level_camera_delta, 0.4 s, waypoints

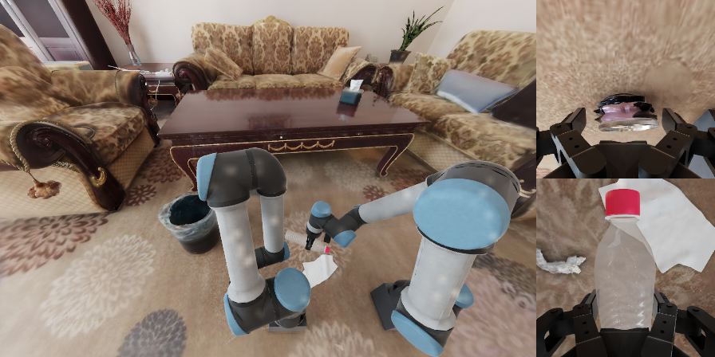R 233 858 441, 0 100 0, -40 0 -91, 54. L -86 949 225, 10 86 -51, 98 0 19, 85. Camera 970, 1 67 74, 100 -2 0

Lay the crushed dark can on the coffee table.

R500500500500500500460 L500504500500500500474
